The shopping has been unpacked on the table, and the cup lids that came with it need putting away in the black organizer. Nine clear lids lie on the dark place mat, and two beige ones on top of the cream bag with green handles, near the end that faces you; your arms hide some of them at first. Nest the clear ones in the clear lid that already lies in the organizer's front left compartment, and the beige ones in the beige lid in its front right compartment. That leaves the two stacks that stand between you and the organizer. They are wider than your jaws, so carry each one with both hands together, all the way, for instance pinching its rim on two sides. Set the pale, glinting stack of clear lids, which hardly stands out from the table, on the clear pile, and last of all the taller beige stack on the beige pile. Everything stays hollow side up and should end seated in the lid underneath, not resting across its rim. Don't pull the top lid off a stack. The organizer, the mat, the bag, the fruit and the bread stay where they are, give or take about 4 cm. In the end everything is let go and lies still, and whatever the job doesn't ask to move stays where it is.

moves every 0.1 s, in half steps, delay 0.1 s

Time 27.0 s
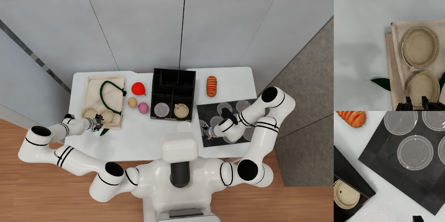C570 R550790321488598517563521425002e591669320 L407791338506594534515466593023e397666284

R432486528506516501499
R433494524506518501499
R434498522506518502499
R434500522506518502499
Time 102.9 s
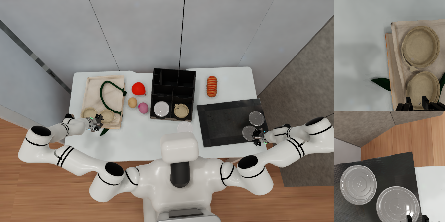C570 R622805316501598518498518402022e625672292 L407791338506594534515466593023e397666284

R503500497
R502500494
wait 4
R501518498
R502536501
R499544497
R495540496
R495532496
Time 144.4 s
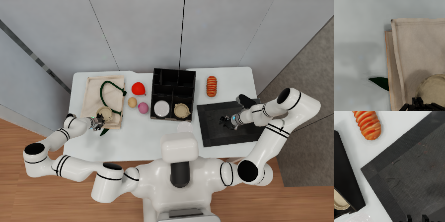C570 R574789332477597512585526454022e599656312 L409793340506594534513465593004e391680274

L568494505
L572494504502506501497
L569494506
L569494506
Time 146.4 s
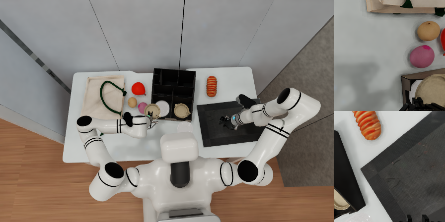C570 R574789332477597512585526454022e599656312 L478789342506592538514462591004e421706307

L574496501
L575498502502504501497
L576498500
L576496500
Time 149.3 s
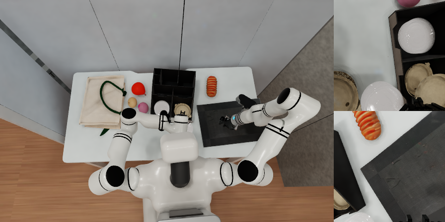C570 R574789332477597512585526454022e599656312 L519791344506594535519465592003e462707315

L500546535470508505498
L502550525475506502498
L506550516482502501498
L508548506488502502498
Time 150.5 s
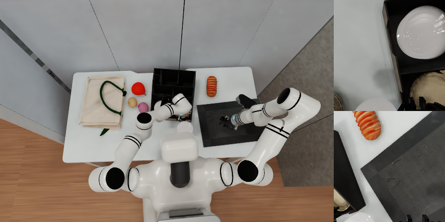C570 R574789332477597512585526454022e599656312 L518809352503599514526486595013e476707310

L502502496
L500480496
L501458494
R488500502502500501508 L490448487500502500510
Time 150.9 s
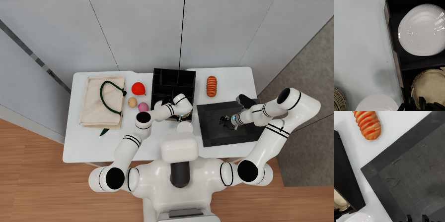C570 R574789332477597512585526454022e599656312 L519806351504599513526487595013e475706311

R476502501502498501508 L487448475500504500510
R469504496500498500505 L481458472499516502506
R465504496498496499500 L482464477501528503500
R458504495497494501500 L484476482501530503508
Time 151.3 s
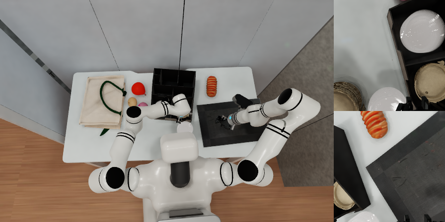C570 R569789333477596513585527455029e600657312 L518796345505599512536487593022e466702315

R457504499500494500500 L484484487499532502508e476478511
R455504498500494500500 L486490492497532501505e481480509
R459506494499496502500 L492488499499532502500
R456504496499496502500 L492492499499532502500
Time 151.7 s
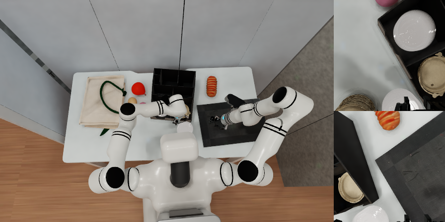C570 R560789333476596512587527459029e596658315 L515793341506599510558489581030e461699317

R461506494498496499500 L491494496499534502500
R458506497500494500500 L487496499499532502500
R453504498501494503500 L489498500497530501500
R460506496500494500500 L492498499498530499500
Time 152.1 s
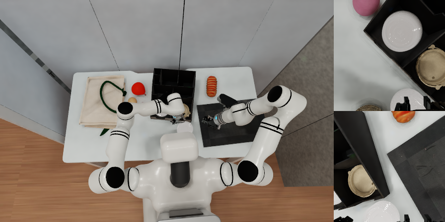C570 R552790334474596512588528462029e593661317 L514792340507600507577490563030e459698318

R461506494e465506516 L493498497500532500500
R455504498499494502500 L493500495500532500500
R453504498501490503500 L494502493499532497500
R457508495500494500500 L494504489501532494500
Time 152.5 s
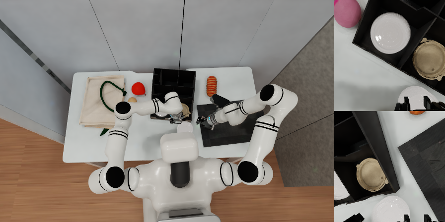C570 R543791333473596511589529464029e588663319 L513792339509600505591490541030e456698318

R458512491500494500500 L495506487501530492500
R467516486 L499510482502524490500
R479518482 L502512479504518486500
R489520480 L500510478503516488500
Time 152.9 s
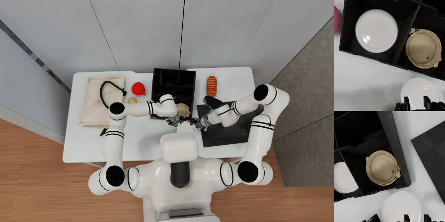C570 R536793332473596511590529467029e585666321 L513794335516599503596483520030e450699318

R493512486 L497506492501506494500
R498508488 L500504496501500494500
R499506491 L503506493501500492500
R498508490 L502508490501500492500
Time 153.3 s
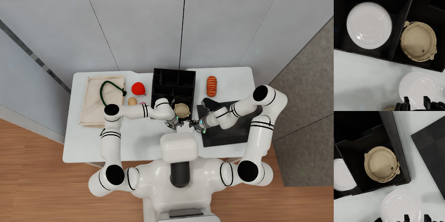C570 R535795330473596511590529467029e586670322 L514795332523597503596477515030e445701317

R498508490 L501506492502500494500
R498508490 L501506492502500494500
R498506490 L501506492501500492500
R499504493 L497504497
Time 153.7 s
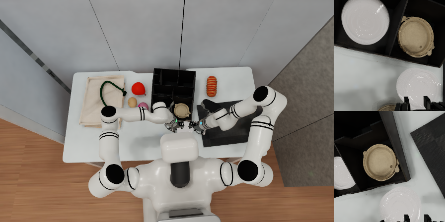C570 R534796329473596510590529467029e587672322 L515796330528596504595472514030e442703316

R497502497 L495502502
L498500504
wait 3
R498520499 L497520501
R496540498 L496540500
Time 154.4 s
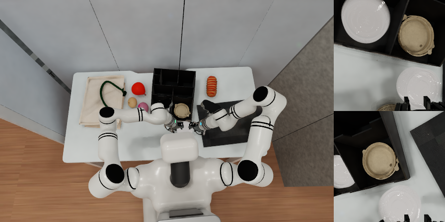C570 R534797329473596511590529467029e587674322 L515798330529595505594470514030e440705315

R499540493 L498540495
R499530493 L502528494
R499522497 L502522496
R501520498 L502520496
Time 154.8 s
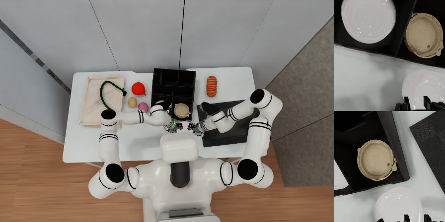C570 R534803328473596510590529467029e587680323 L514804330529596505594471514030e440708314

R499516497500498500489 L502514496500500500488
R499510497500498500489 L502510496500502500488
R501504498500498500483 L502506496500500500483
R501502498500498500488 L503502497497500501489
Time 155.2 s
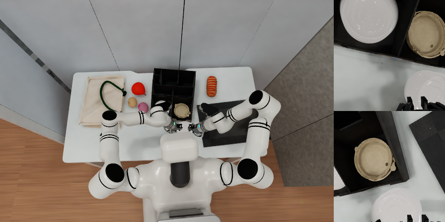C570 R534806328473596510590529468017e587683323 L514806330529596505595471514017e441710313

R500502500500500500494 L503500497498502499494
L503500497
L502500494
L502500496
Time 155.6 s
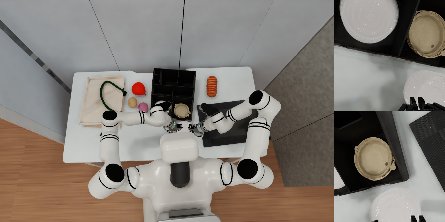C570 R534806328473596510590529468009e587683323 L514807330529596504595471514009e441710313

R500500500500500500492 L502500496500500500491
R500500500500500500492 L502500496500500500491
R499500502500500500493 L502500496500500500492
R499500502500500500494
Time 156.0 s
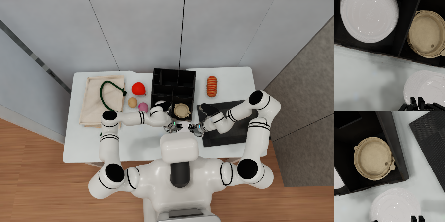C570 R534806327473596510590529468007e587683323 L514807330529596505595471514008e441710313

R501500503500500500494
R500478504 L502478501
R501456507 L503456503
R501438513 L502438510
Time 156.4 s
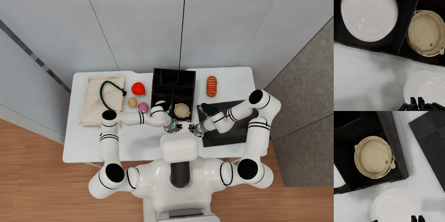C570 R534804327473596509590529467007e586680323 L514804329529596504595471514008e441708314

R501432513 L502434510
R500430515 L502432510
R500428515 L502432510
R480444517 L481446514
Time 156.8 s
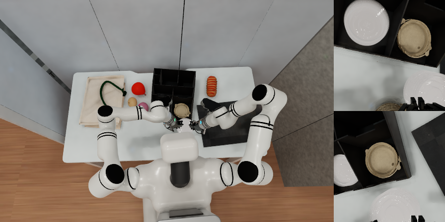C570 R534791328473596508590528468007e583666322 L514791330529596504595471514008e439701316

R459460520 L461462516
R442480519 L444482513
R434492518 L435496514
R430498516 L432502512
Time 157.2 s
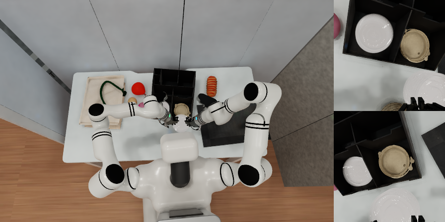C570 R526785331473596509590528467007e571656320 L506784334529596505595471513008e432696315

R428498515 L431502510
R428498515e351482452 L430500512
R431498514e329488427 L435500509
R449496507503490499494 L455502503
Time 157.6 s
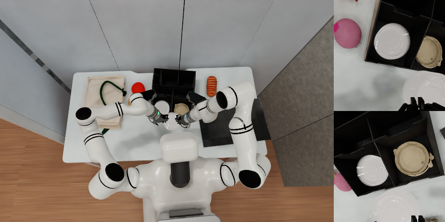C570 R513785334472596510588530463007e549654315 L494784337530595505595470513008e422695311

R458498502503486497494 L461504499
R462498508e446510468 L464500504
R461498510 L465500507
R468500508 L472500504
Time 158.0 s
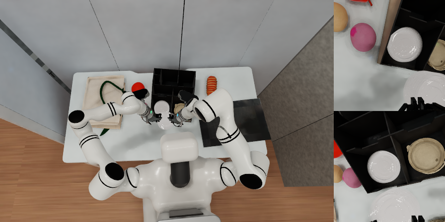C570 R505785335473596510590529467006e533655307 L485784338529596505595471513007e416694308

R475498507 L479500504
R480498507 L483500504
R482498507 L486500503
R482498507 L486500503
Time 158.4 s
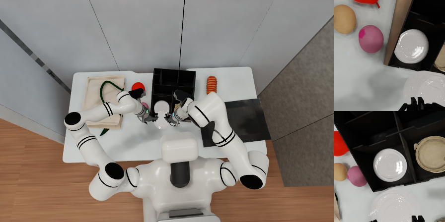C570 R501785336473596509590528468006e528657304 L481785338529596504595471513007e414693306

R482498507 L485498505
R483496508 L485498505
R489496506 L492498503
R494498504
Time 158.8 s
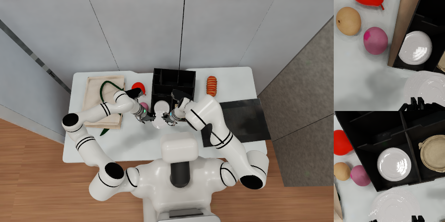C570 R498785337473596509591528469006e526658302 L478785339529596504595471514007e412693305

R496498505
R496498505
R496498505
R498498504
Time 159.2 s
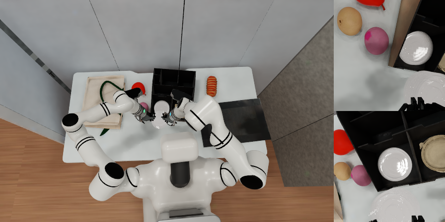C570 R498785337473596510591528469006e525658302 L478785339529596504595471514007e412693305

R498498504
R498498504
R498498504
R503498523 L500500520
R507498544 L500500541
R508500558 L503500554
R510504559 L503502555
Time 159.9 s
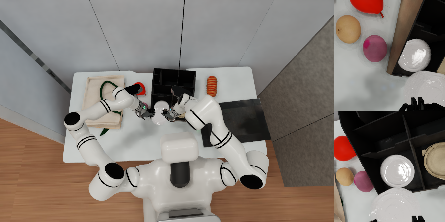C570 R498784343473596510590529469006e526660303 L478784345530595505594470514007e415693307

R511504561 L504502558
R512506559 L504504556
R510508559 L505506554
R510510554 L505508550
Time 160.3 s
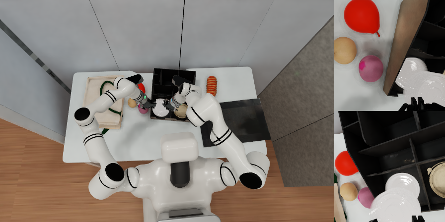C570 R499784356472596510590529468005e528667308 L479784359530595505594469514007e423695312

R509526534e525540528 L505524530
R508540517e521538522 L502538512
R508548506 L500546500
R506548501 L500546496
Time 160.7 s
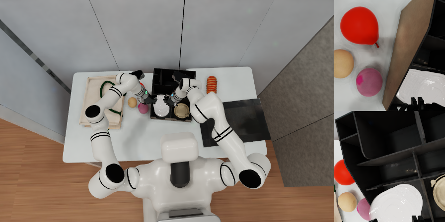C570 R500789363472596510590529469005e532675312 L480789365530595505594470514007e431698315

R505540498 L501538494
R505530498 L501528494
R506522501 L500520496
R504518500 L498518495
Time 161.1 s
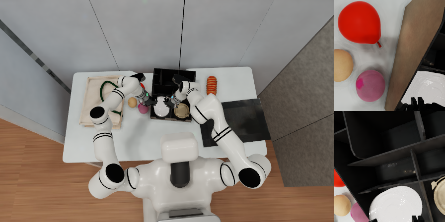C570 R500795363472596510590529469005e532681313 L480795365529595505594470514007e434701314

R504516502 L498516495
R504516502 L498516495
R504512500e510506507 L500510496
R504508500e510500507 L501508494
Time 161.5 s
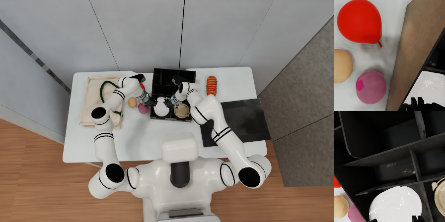C570 R500797363473596510590529469005e533683314 L480798365530595505594470515007e435703314

R506502501500502500516 L500502496499502502514
R506498501500502500516 L500498496499502502514
R504498500500502500512 L498500495499502502511
L494500499
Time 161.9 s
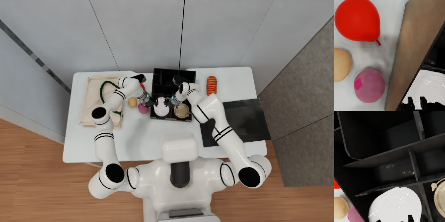C570 R500797363472596511590529468018e534682314 L481798364530595505594470514018e435702314

R510482496 L485480500
R517462492 L478460500
R514454482 L471456486
R509456469 L473462467
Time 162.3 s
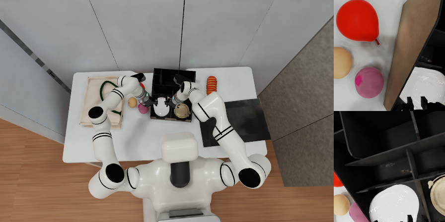C570 R502793361472596510590529468019e534676314 L480792363530595504594469514019e431700314

R508472451 L475480450
R506484444 L482492445
R513496438498500499511 L496502444500500504511
R520498443499500497511 L504506445501500503511
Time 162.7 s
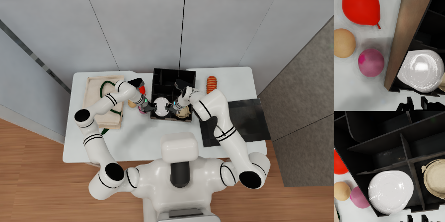C570 R502788351472596510590530469021e534665312 L480788352530595504594470514022e421697310

R525502446501502498506 L512508446501500503506
R526504444e552474522 L513510449
R532506444e563484531 L518510451
R535506448 L519510450
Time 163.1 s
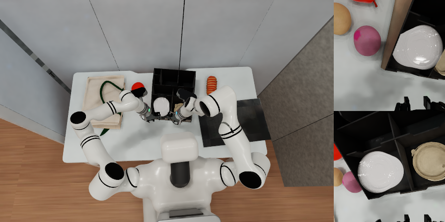C570 R505789338472596510590529469029e540659314 L485789339530595503594470515030e417697308

R533508447 L520510448
R532510444 L522510448
R533510442 L524510447
R534510441 L524508447
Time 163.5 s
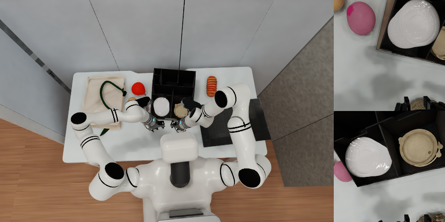C570 R510790327472596511590530469029e552661319 L490790328529596503594471515030e417698307

R532510440 L524510447
R528510440 L524510449
R519506460 L515506469
R515506465 L512506477
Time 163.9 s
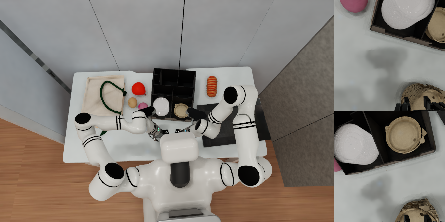C570 R516792316473596511590529468029e561667323 L496792316530595503594470514030e420702308

R513506464 L510508476
R513506458 L512506472
R510504465 L509506480
R506504476 L503504493
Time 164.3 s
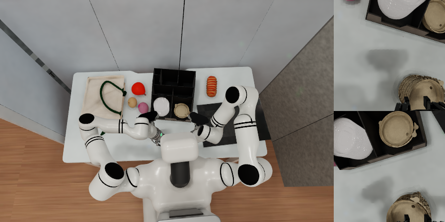C570 R518792311473596511590529468029e562670324 L498792311529596503594471515030e421704308

R504504480 L502504494
R504502480 L502504494
R506502476 L504504491
R506504476 L503504493
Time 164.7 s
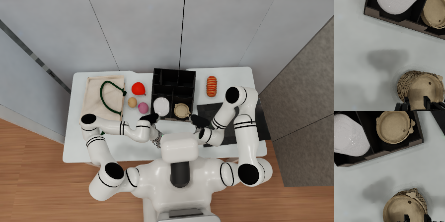C570 R519792309473596511590529468029e563672324 L500793308529596503594471515030e423706308

R506504476 L504504491
R505502478 L504504491
R503502484 L499502497
R500502489 L497502503
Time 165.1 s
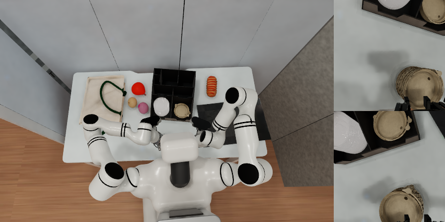C570 R520793306473596511590529468029e563674325 L501793306529596503594471514030e424707308

R499500491 L495502507
R499500491 L495502507
R499500491 L495504507
R499500491 L495504507
R501500494 L496502505
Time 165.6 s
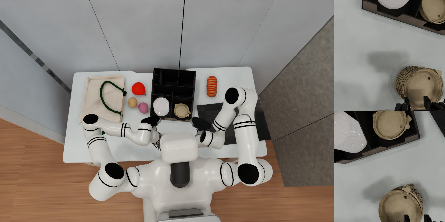C570 R520793306473596511590529468029e563674325 L501793306529596503595471514030e424707308

R500500496
hold
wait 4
R502520501 L502520501
R502540501 L504540502
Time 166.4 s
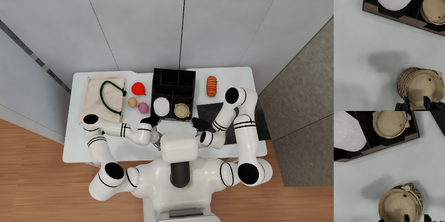C570 R520794305473596510590529468029e564675325 L500794307528596504595471514030e424708308

R504540500 L509536495
R503530499 L509526493
R504524502 L507520494
R502520501 L504518495
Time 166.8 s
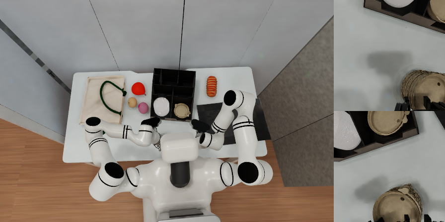C570 R520800305473596510590529468029e564682325 L500801307528596504595472514030e425711306

R502514501500500500489 L506512496501500498488
R502510501500500500489 L506508496501500498488
R503506503500500500483 L506504496499500497483
R503504503500500500488 L505500498498500499489
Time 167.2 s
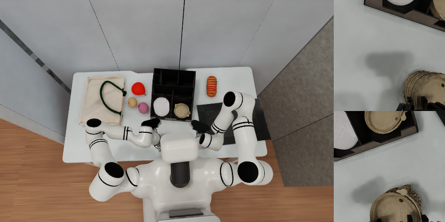C570 R520803304472596510590529468017e564685325 L500803307528596505595471514017e425713305

R503502503501500498494 L503498497498500499494
R504500506 L505498498
R503500503 L504498500
R502500505
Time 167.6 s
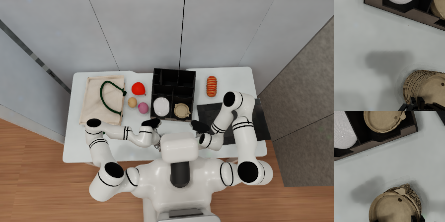C570 R520803304473596509590529468007e564685325 L500803306528596504595471514008e425713305

R503500503500500500493 L503498499500500500492
R501500503500500500493 L503500499500500500492
R502500501500500500495 L503500499500502500493
R500500500500500500495 L502500501500502500494
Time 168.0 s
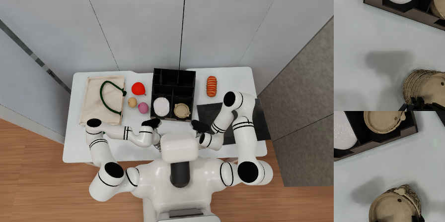C570 R520803305473596510590529468006e565684325 L501803306528596504595471514007e425713305

R500500500500500500495 L500500500500500500494
R502480510 L503480508
R504460517 L506460518
R505446530 L507446529
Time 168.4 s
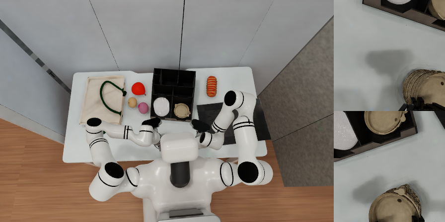C570 R521801305473596509590529468005e565681325 L501801307528596504595471515007e425711306

R506442533 L506442533
R510448543 L510448543
R510454552 L513456551
R513470562 L513472562
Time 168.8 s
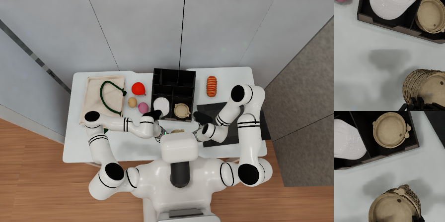C570 R523790312473596509590528468005e567667324 L503790314529596503595471514007e427704311

R512482564 L512486564
R505490539 L507494540
R505496530 L506498533
R506498531 L507502534
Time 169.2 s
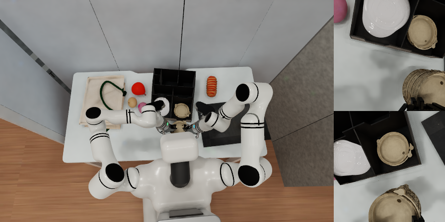C570 R525787323473596510590529468005e568659321 L506787324529596504595471514007e430700313

R507498534 L507500535
R505498524 L504500526
R503498519 L504500521
R502498516 L504500517
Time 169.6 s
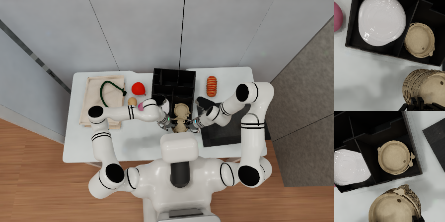C570 R527787329473596510590529468005e568657321 L507787330529596504595471514007e432699315

R501498513 L502502516
R501500513 L503502514
R501500513 L503502514
R502500512 L503500514
